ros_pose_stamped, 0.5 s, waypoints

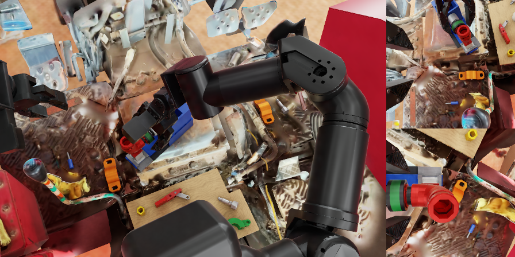R 470 -38 193, 12 34 -93, 89 38 25, 68. L 527 146 397, 19 -30 -94, 17 95 -27, 48. Camera 7 4 1167, 41 -16 -90, -38 -93 0
right_pose: {position: {x: 0.4704, y: -0.0380, z: 0.1929}, orientation: {x: -0.529, y: -0.829, z: -0.178, w: 0.039}}
right_gripper: {position: 0.0679}
left_pose: {position: {x: 0.5268, y: 0.1461, z: 0.3972}, orientation: {x: 0.070, y: 0.981, z: -0.144, w: 0.106}}
left_gripper: {position: 0.0476}

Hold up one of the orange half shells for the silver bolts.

right_pose: {position: {x: 0.4684, y: -0.0447, z: 0.2125}, orientation: {x: -0.530, y: -0.828, z: -0.179, w: 0.038}}
right_gripper: {position: 0.0681}
left_pose: {position: {x: 0.5268, y: 0.1460, z: 0.3972}, orientation: {x: 0.070, y: 0.981, z: -0.144, w: 0.106}}
left_gripper: {position: 0.0479}
